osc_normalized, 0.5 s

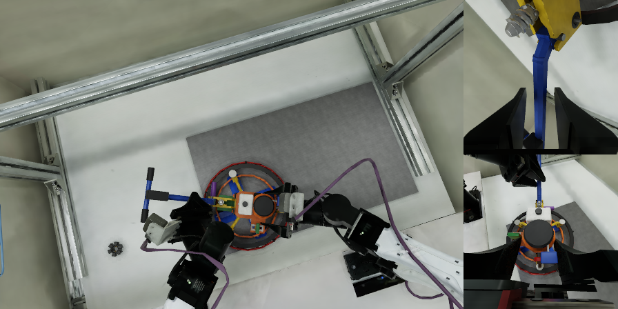R 224 -22 135, 37 88 -31, 92 -38 1, 73. L 296 161 142, 84 23 -48, -52 58 -63, 35. Camera 233 70 956, 18 -5 -98, -28 -96 0

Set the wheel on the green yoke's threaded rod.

[0.004, 0.004, 0.000, 0.010, 0.000, 0.001, -0.61, 0.003, 0.001, 0.002, 0.000, 0.000, 0.000, 0.15]
